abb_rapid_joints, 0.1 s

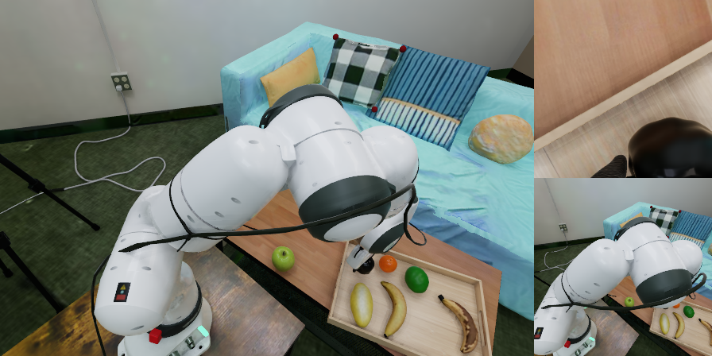R joints -49 40 18 -120 -26 156 -44, 485 -266 43, -2 2 -100, 98 -19 -2, 59. Camera -72 -304 889, 55 44 -71, 65 -76 3
MoveAbsJ [-48.8,40.2,17.7,-119.8,-26.5,155.5,-43.8], vmax, fine, tool0;
g_MoveTo 59.1;

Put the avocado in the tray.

MoveAbsJ [-47.5,41.3,16.2,-119.7,-28.6,158.0,-42.3], vmax, fine, tool0;
g_MoveTo 56.7;
